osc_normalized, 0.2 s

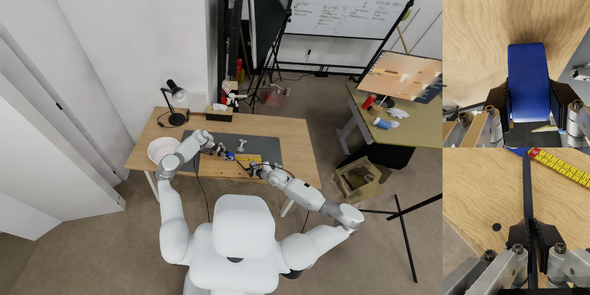R 565 -90 61, 54 48 -69, 66 -75 0, 8. L 669 25 55, 5 -71 -70, 100 6 1, 30. Camera -124 51 1162, 62 3 -79, 7 -100 2

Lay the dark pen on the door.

[0.001, -0.003, 0.003, -0.003, 0.004, 0.222, 1.00, 0.000, 0.000, 0.000, 0.000, 0.000, 0.000, 1.00]
